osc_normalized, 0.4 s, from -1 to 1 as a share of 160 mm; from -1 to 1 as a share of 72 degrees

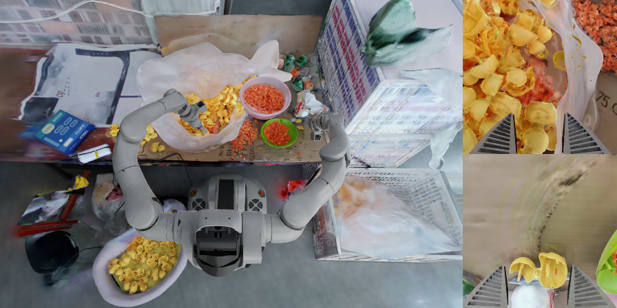R 713 -467 30, 54 9 -84, -8 100 6, 87. L 648 145 79, 22 -22 -95, -77 -63 -4, 66. Camera -143 -42 1268, 46 1 -89, 2 -100 0

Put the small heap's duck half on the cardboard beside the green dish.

[0.020, 0.002, -0.031, 0.000, 0.000, 0.000, -0.47, 0.000, 0.000, 0.000, 0.000, 0.000, 0.000, -0.10]
